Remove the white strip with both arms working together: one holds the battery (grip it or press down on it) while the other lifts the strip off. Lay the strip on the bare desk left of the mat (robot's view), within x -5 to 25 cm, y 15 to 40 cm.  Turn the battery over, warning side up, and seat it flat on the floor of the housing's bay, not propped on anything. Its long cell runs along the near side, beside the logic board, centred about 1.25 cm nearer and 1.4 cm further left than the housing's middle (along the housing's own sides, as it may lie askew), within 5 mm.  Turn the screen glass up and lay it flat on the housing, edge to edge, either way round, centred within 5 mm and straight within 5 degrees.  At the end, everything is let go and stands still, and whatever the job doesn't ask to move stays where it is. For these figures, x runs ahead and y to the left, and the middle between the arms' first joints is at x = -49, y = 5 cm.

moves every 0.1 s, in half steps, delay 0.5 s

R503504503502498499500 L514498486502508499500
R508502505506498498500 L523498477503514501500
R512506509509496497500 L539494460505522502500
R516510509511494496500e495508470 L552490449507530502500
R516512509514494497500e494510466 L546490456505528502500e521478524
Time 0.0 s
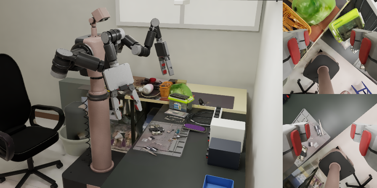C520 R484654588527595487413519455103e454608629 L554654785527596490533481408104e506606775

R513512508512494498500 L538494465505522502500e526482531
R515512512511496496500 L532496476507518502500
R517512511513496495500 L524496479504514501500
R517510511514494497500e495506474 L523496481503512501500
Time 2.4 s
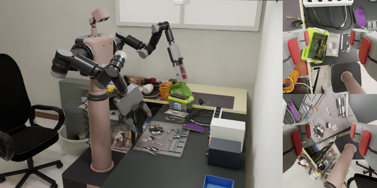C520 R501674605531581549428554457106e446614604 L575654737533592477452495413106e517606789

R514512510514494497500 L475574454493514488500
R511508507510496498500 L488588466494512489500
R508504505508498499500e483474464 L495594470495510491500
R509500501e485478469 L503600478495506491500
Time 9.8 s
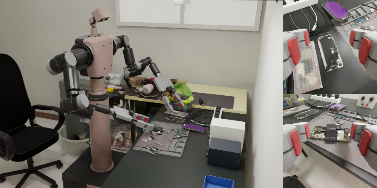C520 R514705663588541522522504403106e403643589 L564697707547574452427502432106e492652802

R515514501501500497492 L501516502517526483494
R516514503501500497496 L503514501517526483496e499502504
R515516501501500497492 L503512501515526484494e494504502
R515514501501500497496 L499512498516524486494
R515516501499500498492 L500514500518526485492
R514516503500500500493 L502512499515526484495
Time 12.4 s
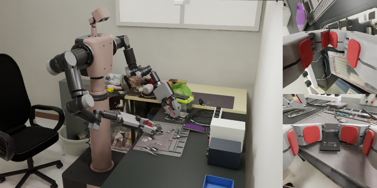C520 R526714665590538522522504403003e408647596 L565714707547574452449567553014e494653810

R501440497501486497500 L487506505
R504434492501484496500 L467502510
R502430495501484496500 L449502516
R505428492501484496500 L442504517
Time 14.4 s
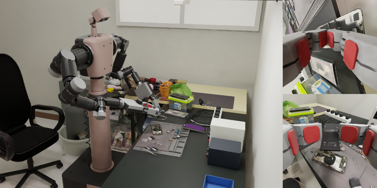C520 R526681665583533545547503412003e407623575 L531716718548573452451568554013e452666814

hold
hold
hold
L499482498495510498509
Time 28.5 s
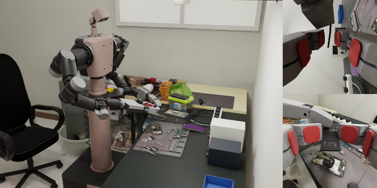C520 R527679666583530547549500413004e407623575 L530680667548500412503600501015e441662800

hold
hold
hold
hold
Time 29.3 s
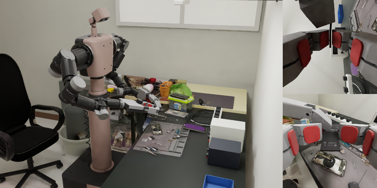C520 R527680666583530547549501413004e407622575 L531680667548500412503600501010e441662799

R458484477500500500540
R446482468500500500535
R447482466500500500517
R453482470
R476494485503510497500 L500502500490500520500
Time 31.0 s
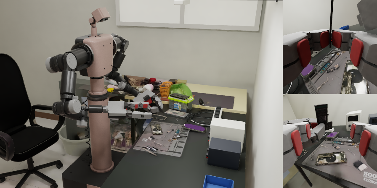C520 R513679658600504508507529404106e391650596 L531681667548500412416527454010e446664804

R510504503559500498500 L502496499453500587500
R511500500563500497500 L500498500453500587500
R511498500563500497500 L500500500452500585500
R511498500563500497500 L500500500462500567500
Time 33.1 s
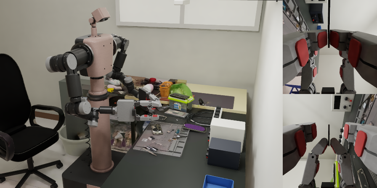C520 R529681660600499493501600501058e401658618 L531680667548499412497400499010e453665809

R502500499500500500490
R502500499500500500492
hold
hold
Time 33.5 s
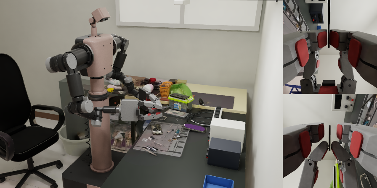C520 R533680659600499492501600501020e404658619 L531680667548499412497400499010e453665809

hold
hold
hold
hold
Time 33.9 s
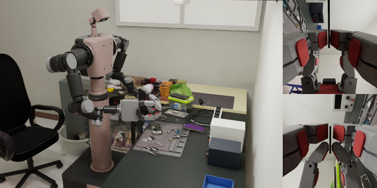C520 R534680659600499492501600501008e404658619 L531680667548500412497400499010e453665809

L496500508500500500538
L491500516500500500538
L483500530500500500540
L477502542500500500534
L466504559500500500540
L458504573502500499528e461494574
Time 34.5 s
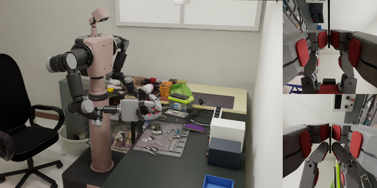C520 R534680659600499492501600501008e404658619 L531679667548499412497400499036e452665810

R500508506493484505500 L460518585505490502508e419482557
R498516513484468510500 L469530592506478506500
R498516507481466511500 L468536593507476508500
R499516504481466511500 L468536593505476509500
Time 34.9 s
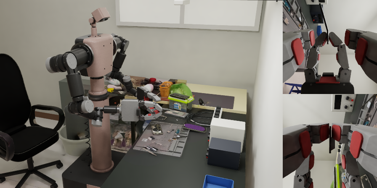C520 R534681659600499492501600501008e404657616 L526679677548499412497400500099e445665817

R501512504481466511500 L467536591507476508500
R500514506481466511500 L464532589507476508500e436460529
R501516508481466511500 L468532588507476508500
R502512506481466511500 L467534586506478506500
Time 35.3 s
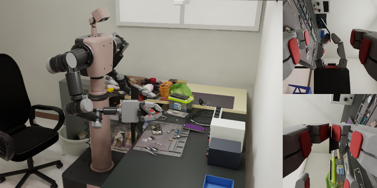C520 R534683662599505511496600492008e406651604 L519684696559504420500400495106e431660829

R506508506480466509500 L472540574506480506500
R505510507479468507500 L476544562506484504500e471478498
R504510505479468507500 L487552541503488503500
R502512512480466509500 L497558527503492503500
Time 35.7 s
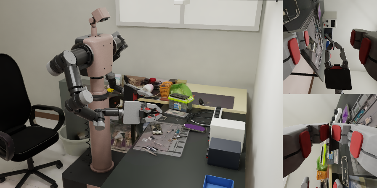C520 R533688665592518536490597476008e412636587 L514691716573511433507401491106e418653835

R507510512480464509500 L504562511
R502514512478464510500 L509568501
R503514514477464508500 L507554495e523524468
R502514516480462509500 L507538495e514516469
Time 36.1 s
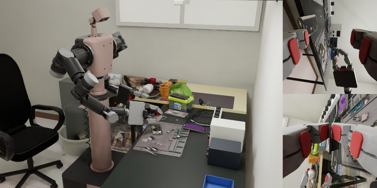C520 R532691667578531554490592462008e425615583 L508701730581517443512401488106e413650836

R501516515480466509500 L504522499
R501516515482470509500 L502504499
R500510511489478506500
R504506505492486503500
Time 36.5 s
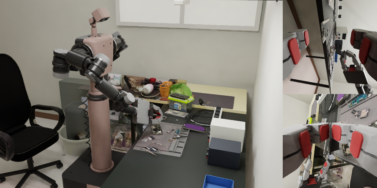C520 R533695670558546567494585447008e441598593 L509714731581518444513402488106e418654832

R499514498494494502500
R501520496
R501516485497500499500
R501510474
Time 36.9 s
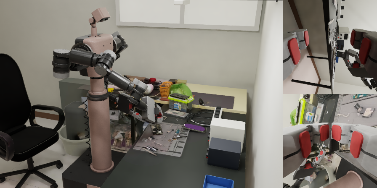C520 R533697672540557572501578437008e449596606 L510717731581518445513402487106e419655830

R502512471496500501500
R502518471
R501520474
R502522476497500499500
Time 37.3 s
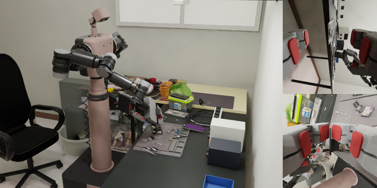C520 R533701671537560571503576435008e450599609 L510717731581518445513402487106e419655830

R504524477
R500526483
R498522490499500496500
R499516492497500492500
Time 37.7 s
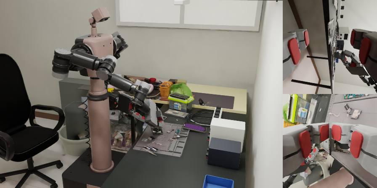C520 R534704665537561570503575433008e450604609 L510717731581518445513402487106e419655830

R497508497
hold
hold
hold
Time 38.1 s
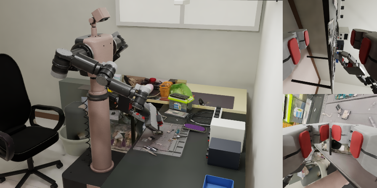C520 R533709661538562569504573432008e449610609 L510717731581518445513402487106e419655830

hold
R504500499
R507500495
R504504494
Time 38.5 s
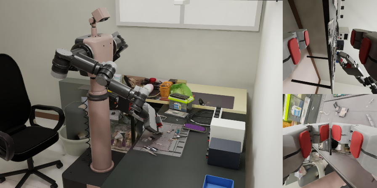C520 R533710660539562569505573432008e449610608 L510717731581518445513402487106e419655830

R499510498
R499510496e494536513
R501510496e494538513
R504504501
R499504503e497512492
R495496493500498500521e501490478
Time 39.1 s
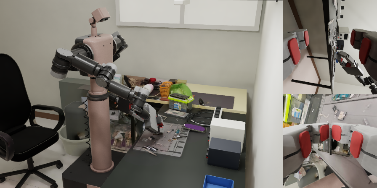C520 R535711659540561568506573432008e448614610 L510717731581518445513402487106e419655830

R491488486501498502521e502470470
R487478477501500502514
R480474469498500501507
R482460468500502500526
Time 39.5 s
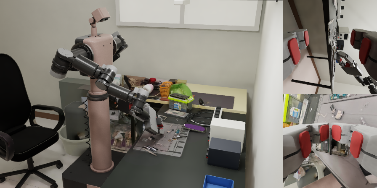C520 R534712659539561568506573432008e448616611 L510717731581518445513402487106e419655830

R482456468500500500523
R488474485490480491512
R494494506479462482505
R498500511481466482505
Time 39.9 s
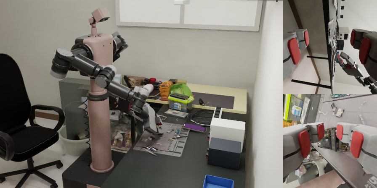C520 R531708655538562569506573432036e448610606 L510717731581518445513402487106e419655830

R496502512484472485500
R495502508484474486500
R495500508487474488500e502532523
R496502508487474488506e502526516
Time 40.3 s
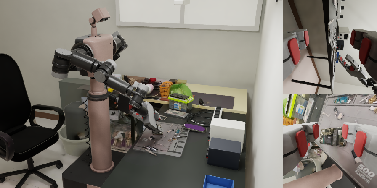C520 R529702651533564569520567428065e448605604 L510717731581518445513402487106e419655830

R497502510487474488507
R493502511483468487507
R493502511479460484500
R495502508482464485500
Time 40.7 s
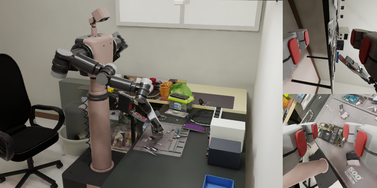C520 R528702653526569567543554427069e450609609 L510717731581518445513402487106e419655830

R496502506486472490500
R496502506486474490506
R496502508486472490506
R496500512482464485507
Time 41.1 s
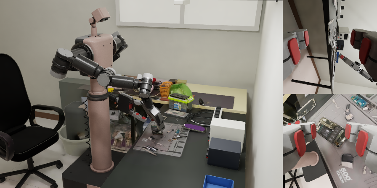C520 R526702656520575563565538434080e451611611 L510717731581518445513402487106e419655830

R494500513477458483505
R494500513479462484506
R496498512482466485500
R495498515478460480507
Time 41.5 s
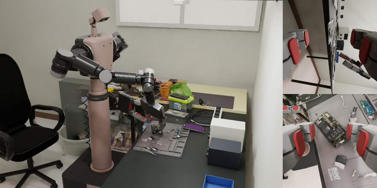C520 R525702657515581557580524445086e453608613 L510717731581518445513402487106e419655830

R492500518474454475506
R490504519480460480506
R492502513484468485500
R496502506491484493500
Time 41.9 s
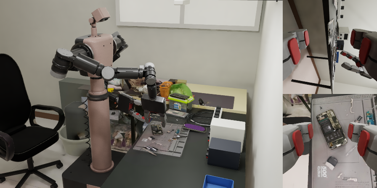C520 R525702660510587548595505469095e454608617 L510717731581518445513402487106e419655830

hold
hold
hold
hold
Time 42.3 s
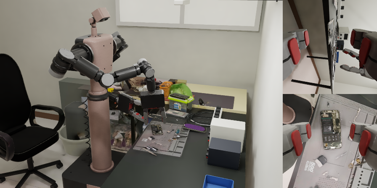C520 R523702663512593536599487500104e452617619 L510717731581518445513402487106e419655830

R502504499500502500481 L510502492500498500485
R502508499502502499481 L522502486500498500485
R502510499502502499487 L525502482500500500486
R501510497502504499482 L524504483500500500489
R502510499501502497484 L524502485500500500491
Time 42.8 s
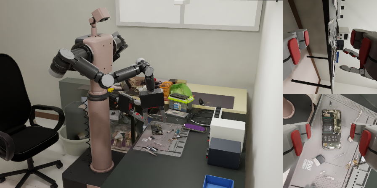C520 R523702663512593535599487502104e452618619 L510717731581518445513402487106e419655829

R504510499501502497481 L524502485500500500492
R502510499502504499484 L522504486500500500494
R501510497502504499481 L521504486500500500494
R501512497502502499486 L521504486500500500496
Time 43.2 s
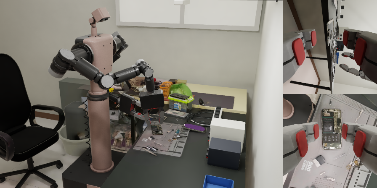C520 R523704663513592536599486500068e451620619 L514717728582517445513402488074e421657827

R501512497502502499483 L521502486500500500495
R501514497502502499494 L512500493500500500493
R501518496 L504498499500500500486
R501520496 L500498500500500500486
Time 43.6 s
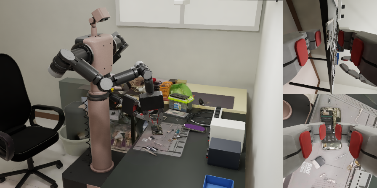C520 R524706663515592537599485498032e450623618 L519718725582517445513402488054e423658824

R501520496 L500500500500500500490
R500518494 L500500500500500500495
R500514494
R500512494 L500498500500500500505
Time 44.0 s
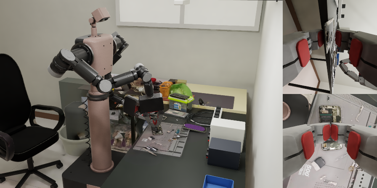C520 R524709662516591538599484497012e449625617 L522718723582518445513402488027e425659822

R501512496 L500498500500500500505
R499510498 L500496500500500500505
R500508500 L500492500500500500505
R502506499 L500480500
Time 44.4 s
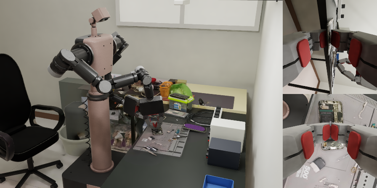C520 R524712661516591538599484497012e448626617 L522718723582517445513402488007e425659822

R501502497 L500470500
R501500496 L504454494
R502500495 L510442488
R501498497 L514436486e451470475
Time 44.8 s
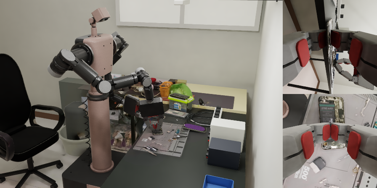C520 R524715660516591538599484496012e448626617 L523717723582517445512402488009e423658822

R499496498 L512438487e450466467
R500484500 L509466495
R500472500 L503492501
R498462505499500503540
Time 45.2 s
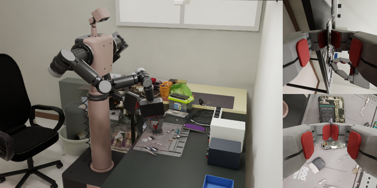C520 R525715660516591538599484497012e448625617 L524707721582517445512402487009e417655822

R492456513496498506540
R492454518495496504540
R493452517497498503540
R496474508499500503534
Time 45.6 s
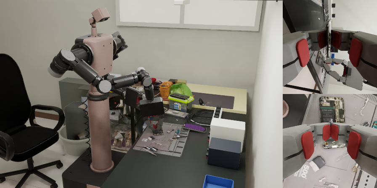C520 R525712660516591537599484497012e449624617 L525699719582517445513402488009e411651818

R501492502500500500518 Le506506506
R500500500500500500505 Le506506506
hold
hold
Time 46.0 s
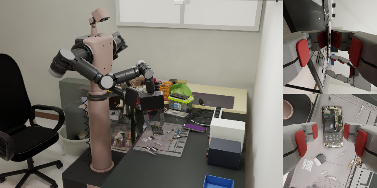C520 R523702662512593535599488498087e452619619 L525699719582517445513402488009e411651819

hold
hold
R500492487499500498500 L505496483501508497500
R499484475500498494500 L509492465502516495500
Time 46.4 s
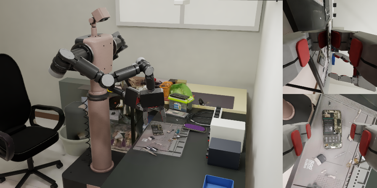C520 R523701663512593535599488499104e452617620 L525700719582518445513402488009e411651819

R500476458500498489500 L514484450504524492500
R497468444502498487500 L517480436504530492500
R497466439501498485500 L522478432504530492500
R499466439501500485500 L523480434505532490500
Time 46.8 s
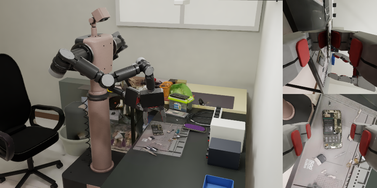C520 R523700662512593535599487499104e451619618 L525699717580517443512402487009e412652819

R497466439502500487500 L524476430504534488500
R498466441502498487500 L525474423505536490500
R497466439501498485500 L525474421505536490500
R497466439501498485500 L526472425504534488500
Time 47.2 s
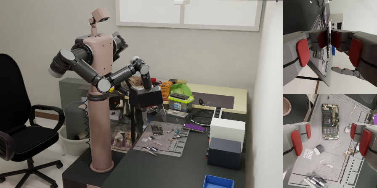C520 R522693651521591536598478500105e447623610 L527696704567516427504402483009e420656818

R499472451500500489500 L523476428505534490500
R500480464501500491500 L523476434505532490500
R500490483 L519478446503526490500
R499498496 L516482456502520493500
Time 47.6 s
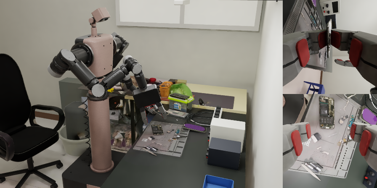C520 R522686638530588537594467501105e441627601 L531692687546514412492402480009e439662815

R499498498 L511490471502514495500
R500496500 L508490480501508497500
L505494490504508475500
R500496500 L503496497508508452500
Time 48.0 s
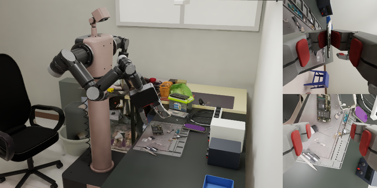C520 R522682630535586538592461501105e437628596 L535687673525514404481404481009e466664815

R500496500 L500500500514512427500
L498500501518516404500
R500498500 L501500502517516400500e501500502
R500496500 L498500501517516400500e497500499
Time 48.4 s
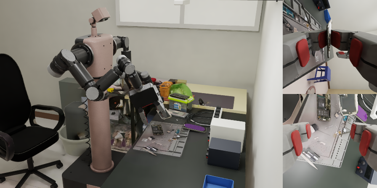C520 R521681630535586538592461502105e437628596 L536686668518515403469407480009e480660815

R502496499 L502498499517514400500
R500496500 L500500500520516401500
R500496500 L500500500520516401500
L500500500519516400500
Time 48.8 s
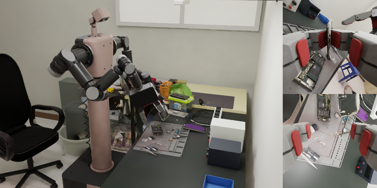C520 R521681630535586538592461502105e437628596 L536687668518515403416450477009e483659816

R500496500 L498500501517516400500e501500502
R500496500 L498500501517516400500e500500500
R500496500 L503498501518514398500
L497500499519516400500
